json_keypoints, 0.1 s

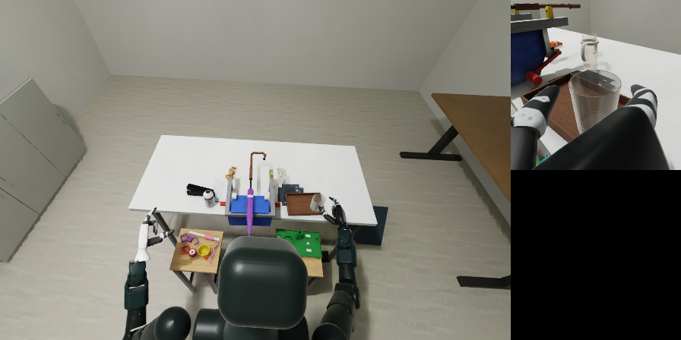R 606 -323 102, 68 72 -14, 73 -69 0, 72, tips 12 52 189, 29 138 188, 7 87 132, -14 98 127, -34 112 121. L 349 386 274, 64 -71 30, 63 71 32, 99, tips 5 68 195, -8 167 190, 15 94 146, 37 102 140, 57 114 132. Camera -41 1 1134, 62 4 -78, 10 -99 2
{"right": {"points": [524.1, -409.2, 118.8, 572.4, -291.2, 102.5, 639.2, -354.4, 102.3], "thumb": [11.6, 52.0, 189.4], "index": [28.7, 138.2, 187.9], "middle": [7.1, 87.2, 131.5], "ring": [-14.5, 98.2, 126.8], "little": [-33.7, 112.3, 121.1]}, "left": {"points": [271.8, 470.9, 238.1, 386.3, 428.4, 293.0, 311.4, 344.1, 255.3], "thumb": [5.1, 68.0, 195.4], "index": [-7.7, 166.8, 190.3], "middle": [15.2, 93.6, 145.7], "ring": [37.0, 102.3, 139.8], "little": [57.2, 113.7, 131.5]}}

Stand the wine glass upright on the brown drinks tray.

{"right": {"points": [518.1, -415.4, 121.7, 565.0, -296.0, 104.9, 635.1, -363.1, 103.4], "thumb": [11.5, 52.4, 189.4], "index": [28.6, 137.7, 188.0]}, "left": {"points": [271.8, 470.9, 238.1, 386.2, 428.1, 292.8, 311.5, 344.3, 255.5]}}
